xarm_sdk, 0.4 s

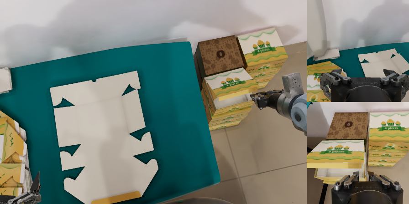R 440 -346 291, 49 12 -86, 9 -99 -8, 20. L 299 332 577, 79 -22 -57, -26 -97 0, 104. Camera 116 58 1401, 32 -7 -95, -21 -98 0
right.set_servo_cartesian([439.5, -346.3, 291.2, -174.5, -29.8, 2.5])
right.set_gripper_position(165)
left.set_servo_cartesian([299.4, 331.7, 577.2, 179.9, -55.4, -15.1])
left.set_gripper_position(850)

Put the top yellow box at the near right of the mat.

right.set_servo_cartesian([444.8, -347.7, 281.1, -174.6, -29.5, 2.6])
right.set_gripper_position(163)
